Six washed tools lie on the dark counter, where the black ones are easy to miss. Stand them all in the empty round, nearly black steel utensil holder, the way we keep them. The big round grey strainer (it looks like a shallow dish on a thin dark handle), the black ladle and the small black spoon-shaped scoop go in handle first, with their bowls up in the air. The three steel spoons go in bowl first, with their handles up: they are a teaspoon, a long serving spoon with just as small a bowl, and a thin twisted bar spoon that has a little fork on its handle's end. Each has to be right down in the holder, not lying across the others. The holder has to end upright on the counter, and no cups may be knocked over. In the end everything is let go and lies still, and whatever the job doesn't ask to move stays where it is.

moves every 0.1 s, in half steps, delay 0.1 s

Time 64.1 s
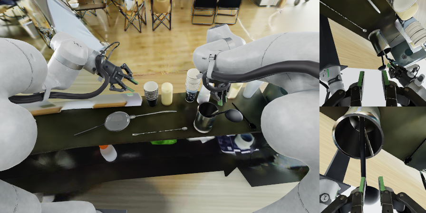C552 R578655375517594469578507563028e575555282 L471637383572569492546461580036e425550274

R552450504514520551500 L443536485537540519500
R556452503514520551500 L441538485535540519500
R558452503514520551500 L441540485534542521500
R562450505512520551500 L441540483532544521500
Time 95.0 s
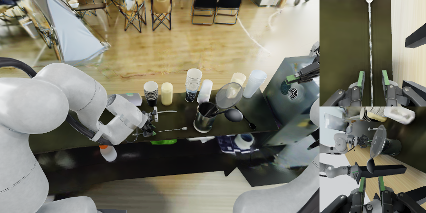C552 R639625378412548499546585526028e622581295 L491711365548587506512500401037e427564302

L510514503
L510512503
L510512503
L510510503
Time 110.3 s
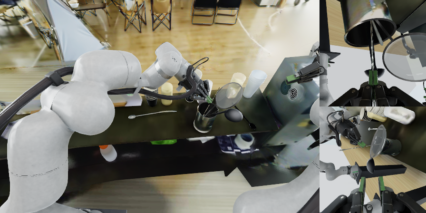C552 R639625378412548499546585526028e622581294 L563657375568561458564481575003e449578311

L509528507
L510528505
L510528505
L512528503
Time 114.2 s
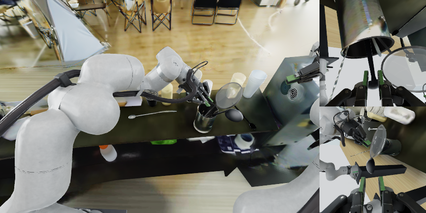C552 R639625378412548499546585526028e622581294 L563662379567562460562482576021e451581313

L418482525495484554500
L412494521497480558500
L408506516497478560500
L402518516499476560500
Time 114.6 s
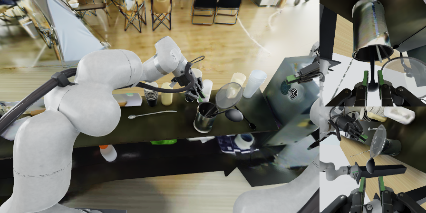C552 R639625378412548499546585526028e622581294 L554661384556574463559495581021e451579311

L396528515499474558500
L394534515501474558500
L390538515501472556500
L415528505500480544500
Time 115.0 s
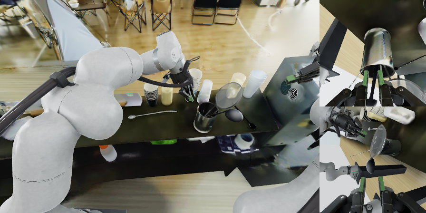C552 R639625378412548499546585526028e622581294 L540666389537588470546510588021e453577308

L415530503502478542500
L409534502504476545500
L420528497505480539500
L414534497507478541500
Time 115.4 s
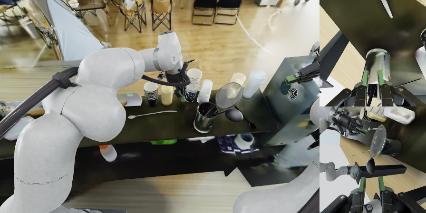C552 R639625378412548499546585526028e622581294 L532670392526593474536515592021e455577308

L408538498508476543500
L420532497507480537500
L418536499511476539500
L411542502513474541500
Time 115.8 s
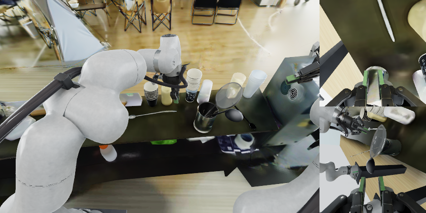C552 R639625378412548499546585526028e622581294 L521676393511597479523519596021e456577306

L428534500511478535500
L428540502515476535500
L425546504517474540500
L421554505522472544500
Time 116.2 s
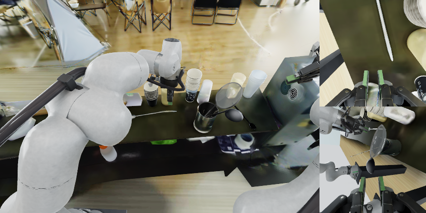C552 R639625378412548499546585526028e622581294 L512682395496599484509516598021e459577305

L425554506522472544500
L444546503519478536500
L454542502516482527500
L462538503512486521500
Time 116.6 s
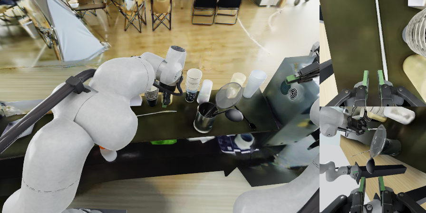C552 R639625378412548499546585526028e622581294 L504688396480598490496509599021e462578304

L462536503513488517500
L464534503511490515500
L468530501509492513500
L470528499509494513500
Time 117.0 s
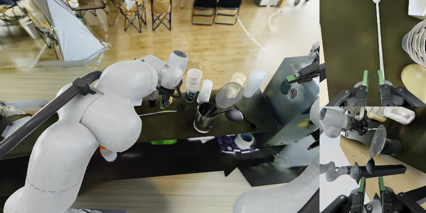C552 R639625378412548499546585526028e622581294 L502692397476597492491506599021e464580304

L472526500509494511500
L474524498509494511500
L474522498507494511500
L476518498507496511500
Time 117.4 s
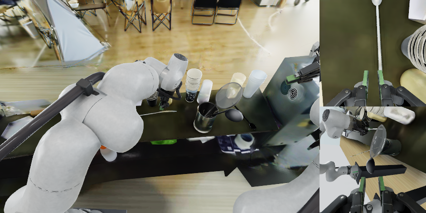C552 R639625378412548499546585526028e622581294 L500695397473596493489504599021e465581304

L480514498505498508500
L482510498505498506500
L482508498505498506500
L482506498505498506500
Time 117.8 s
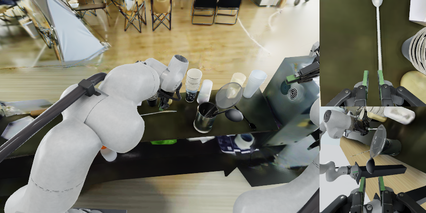C552 R639625378412548499546585526028e622581294 L500696397472596494488503599021e465581304

L482506498505498506500
L482508496505498506500
L482508496505498506500
L482508496503498506500
L482508496504498504500
L482508496504498504500
L482508496504498504500
L482508496504498504500
L484534499504498504537
L484554499504498504537
L488566499502498504534
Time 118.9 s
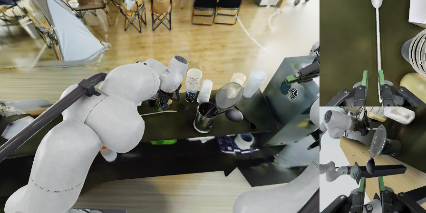C552 R639625378412548499546585526028e622581294 L498698397471596495487502599033e466582305

L492560501502500502524
L494550503502500502515
L496540506502500502505
L496532506
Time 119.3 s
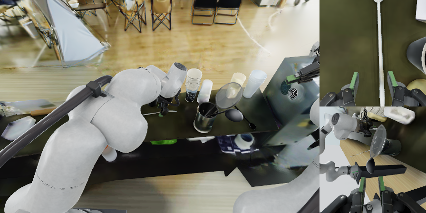C552 R639625378412548499546585526028e622581294 L498707397470595495488502599058e467585306

L496526506
L496518506
L497516508
L497516508
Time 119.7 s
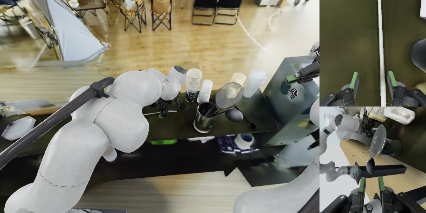C552 R639625378412548499546585526028e622581294 L498710396470595495488502599057e468587307

L497518508
L497516508
L497516508
L497512508
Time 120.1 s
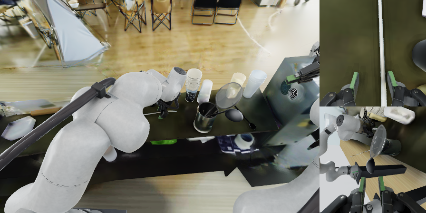C552 R639625378412548499546585526028e622581294 L498712396470595495488502599057e468587307

L497510508
L499506508
L499504508
L499504508
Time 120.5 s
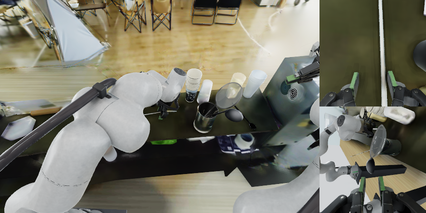C552 R639625378412548499546585526028e622581294 L498713396470595495488501599057e468588308

L499504508
L499504508
L499504508
L499502506
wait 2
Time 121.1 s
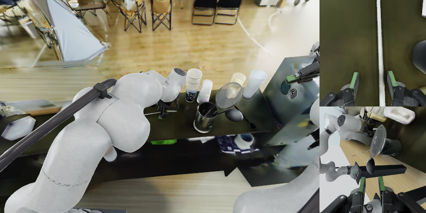C552 R639625378412548499546585526028e622581294 L497713397469595495487501599057e468589308

hold
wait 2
L502500498500500500460
L500500498500500500460
L500500498500500500460
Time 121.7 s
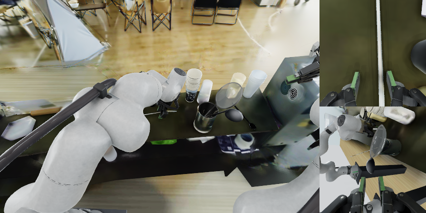C552 R639625378412548499546585526028e622581294 L497713398469595496487500599049e468589308

L500500498500500500460
L500500498500500500467
L500500498500500500477
L500500498500500500487
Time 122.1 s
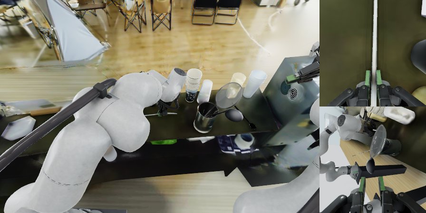C552 R639625378412548499546585526028e622581294 L497713398469595496487500599009e468589308

L500500498500500500491
L500500498500498500492
L498500498500500500492
hold
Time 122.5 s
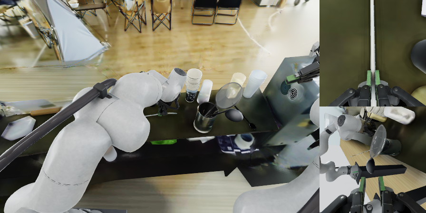C552 R639625378412548499546585526028e622581294 L497713398469595496487500599009e468588308

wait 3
L506454495501498490492
L515408489502498482492
L532370483503494466492
L545346470502492454492
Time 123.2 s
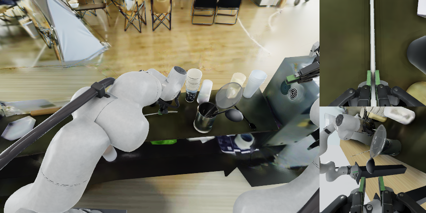C552 R639625378412548499546585526028e622581294 L500707399474597498486498599009e465584306

L554338458501494446492
L558342451501496444492
L565350449501496446492
L569356450501496446492
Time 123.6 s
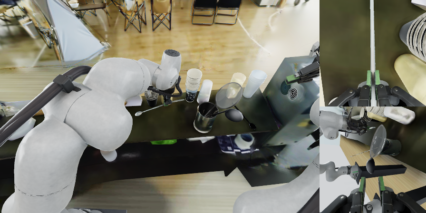C552 R639625378412548499546585526028e622581294 L510683398499600500480500598009e457571300

L574362454500498448492
L578364458502498448492
L581366463502498448492
L583366465502498448492
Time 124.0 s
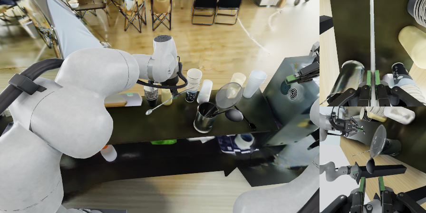C552 R639625378412548499546585526028e622581294 L523663394524597502477504597009e451563293

L585368467502498448492
L587370471502498448492
L590374476503498446492
L592376478503498446492
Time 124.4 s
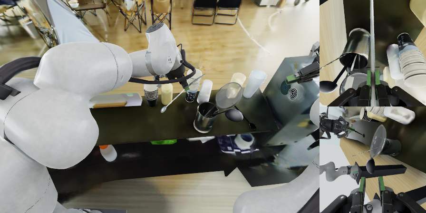C552 R639625378412548499546585526028e622581294 L538644391548588504475509597009e448558287

L592384482503498444492
L592390484503498444492
L589404488503498442492
L587414491503498442492
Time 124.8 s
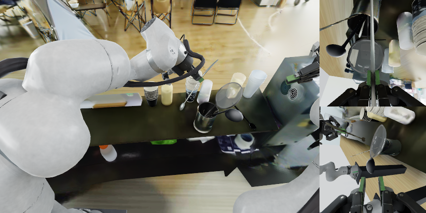C552 R639625378412548499546585526028e622581294 L553628388570572505476516596009e446557285

L575444494504498456492
L560468497505498470492
L550488500506500482492
L542494504505500486492
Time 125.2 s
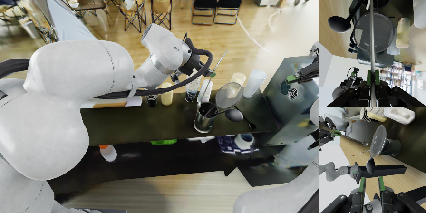C552 R639625378412548499546585526028e622581294 L562622386580559507477520595009e447557285

L536494505505502488492
L533490509505502488492
L533488509505502488492
L533488509505500488492
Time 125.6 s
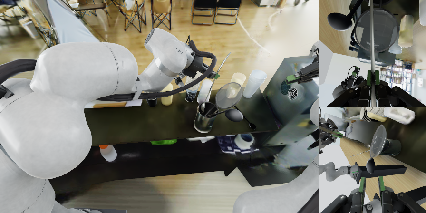C552 R639625378412548499546585526028e622581294 L566623386581558507478521595009e448558286

L535488509505500488492
L531488509505500488492
L527488508505502490492
L521488510505502492492
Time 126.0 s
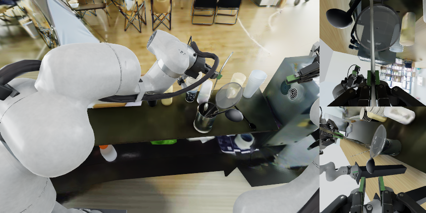C552 R639625378412548499546585526028e622581294 L568624385583556507478521595009e449558287

L517488510505502492492
L515486509505502492492
L513486509505502492492
L513486507505502492492
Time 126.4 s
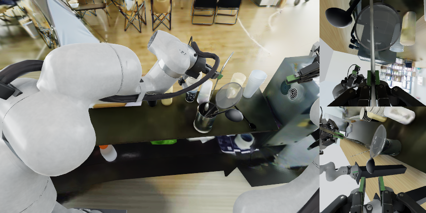C552 R639625378412548499546585526028e622581294 L569624386583556507478521595009e449559287

L513486507505502492492
L513488507505502492492
L513488507505502492492
L513488507505502492492
L513486507505502492492
L513486507505502492492
L511490507504500494492
L510492505504500496492
L510492505
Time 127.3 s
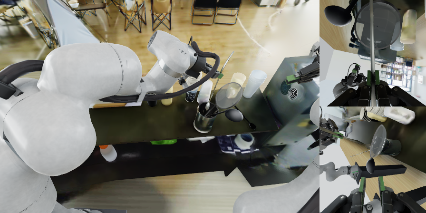C552 R639625378412548499546585526028e622581294 L569623386583555507478521595009e449559287

L510492505
L507492507
L507492507
L507492507
L507492507
L507492507
L508494505
L504498504
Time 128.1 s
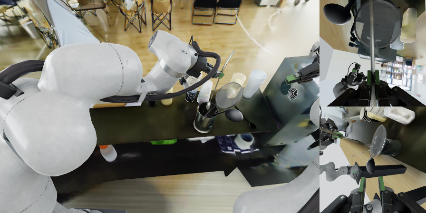C552 R639625378412548499546585526028e622581294 L570622386584554508478520596009e449559287

hold
hold
hold
hold
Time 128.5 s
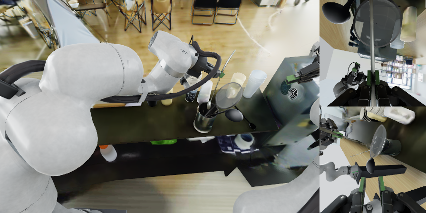C552 R639625378412548499546585526028e622581294 L570622387584554508478520596009e450559287

hold
hold
hold
hold
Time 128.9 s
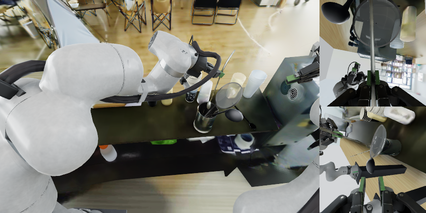C552 R639625378412548499546585526028e622581294 L570622387584553508478520596009e450559287

L500528498
L498558496
L496558496
L495576492
L493582489
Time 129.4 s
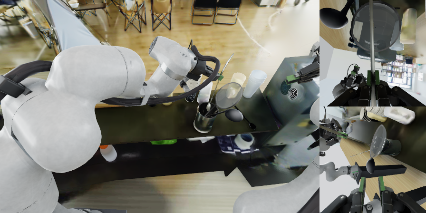C552 R639625378412548499546585526028e622581294 L570629387584553508479520596009e451561289

L493592485
L493574485
L493576483
L491576485
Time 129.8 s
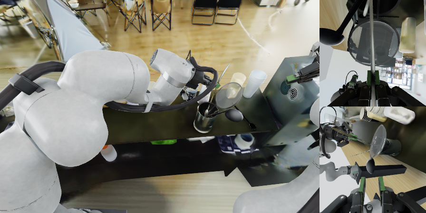C552 R639625378412548499546585526028e622581294 L570642387584553508479520596009e453563293

L489580485
L491562487
L491556487
L491546489
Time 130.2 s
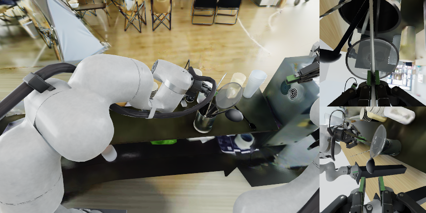C552 R639625378412548499546585526028e622581294 L570652386584554508478520596009e454566295

L491540489
L491536489
L491528489
L491522489
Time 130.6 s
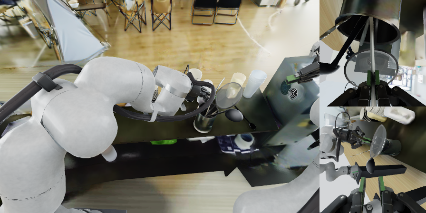C552 R639625378412548499546585526028e622581294 L570659385584554508478519596009e455568297

L493518489
L493516489
L493514489
L493514491
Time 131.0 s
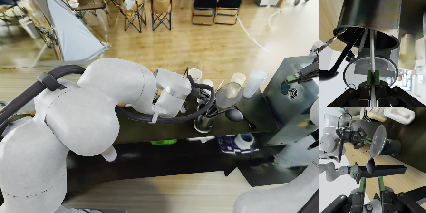C552 R639625378412548499546585526028e622581294 L570662385584554508478519596009e456569298

L493514491
L493508491
L493504491
L493498491
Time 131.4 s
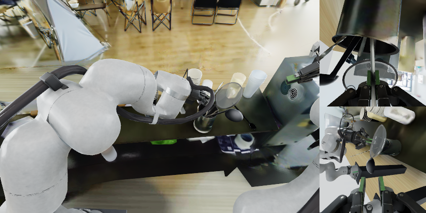C552 R639625378412548499546585526028e622581294 L569665385584554508478519596009e456570299

L495496492
L495496492
L495496492
L495496492
L495496492
L493496491
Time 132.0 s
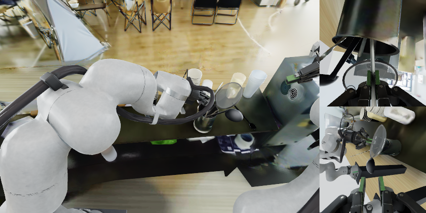C552 R639625378412548499546585526028e622581294 L569664385584553508478519596009e456570299

L493496493
L494496496
L494496496
L497496494
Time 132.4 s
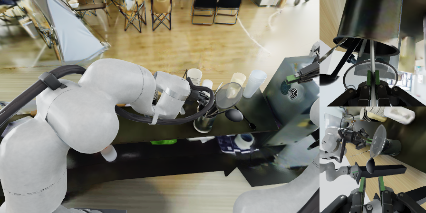C552 R639625378412548499546585526028e622580294 L569665384584553508479520596009e455570300

L497496494
L497496494
L496496496
L496494496
L496494496
L496494496
L496494496
R488528503502500496508 L494494496500500500517
R477556508505500492508 L494494497500500500517
R467580513505502490506 L494494497500500500516
R461598513512502475500 L492492497500502500507
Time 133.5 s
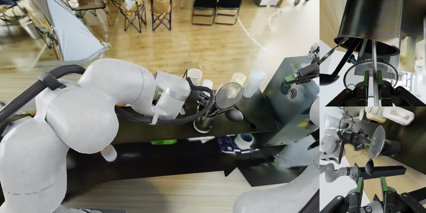C552 R637629380412548501546585526037e620578294 L569664384584553508478520596026e455569299

R461604507515504463500 L488492495
R466594497518504455500 L466476495
R473578486520506456500 L444460495
R482560478518504459500 L436452495
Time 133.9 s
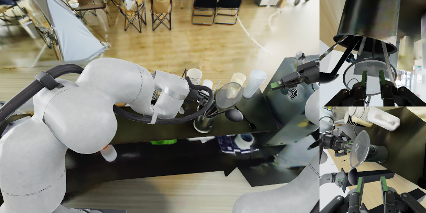C552 R631644385421560508560574530037e612571292 L566662386584553509477519596026e453567298

R488554473517504461500 L422446491496508498500
R494556475517504463500 L417446489496512498500
R496558478517502463500 L411450486494514497500
R498562480517502461500 L405454488494514499500
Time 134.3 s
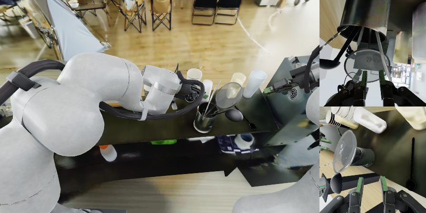C552 R629651385430569516570563532037e605563287 L557655387586551509479519596026e448563295

R500562482515502461500 L403458486494514499500
R501558484515502461500 L405460484494512499500
R503556484516500459500 L405460482494512499500
R507556485518500459500 L405462482494512501500
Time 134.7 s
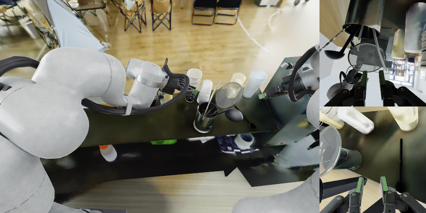C552 R628661384444579526582547533037e598558282 L542647388587549505483521596026e441558290

R507554487517500461500 L405462482494512501500
R507554489517500461500 L403462482494512501500
R506554495519502463500 L403464480494512501500
R504554498519502463500 L403466480494512501500
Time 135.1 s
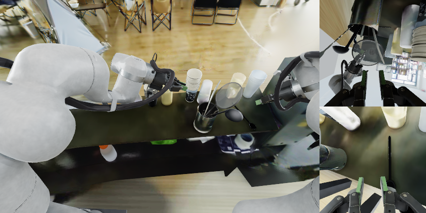C552 R629671383459585533589530533037e594555279 L529641389588547502486521597026e436555286

R504558500521502466500 L403466480494512501500
R506560503521502464500 L404466478494510501500
R508562503519502465500 L406466478494510501500
R510570503515500471500 L406468476494510501500
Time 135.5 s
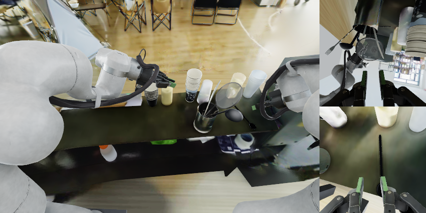C552 R629681382474587542594513531037e592555279 L515635389589546499489522597026e432553283

R511580507512498477500 L406468476494510501500
R517586511510496481500 L410472476494510503500
R519574514505496484500 L430480478494508503500
R521550516503494488500 L440484477496508504500
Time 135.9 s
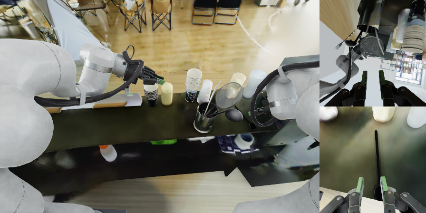C552 R628690381481587546595505530037e592557282 L504631388589545498491523597026e429552280

R520524522503494490500 L450488476496506504500
R522504528505496492500 L454490476496506506500
R522496530507496493500 L456492478496506506500
R520496528507496493500 L460492478496508506500
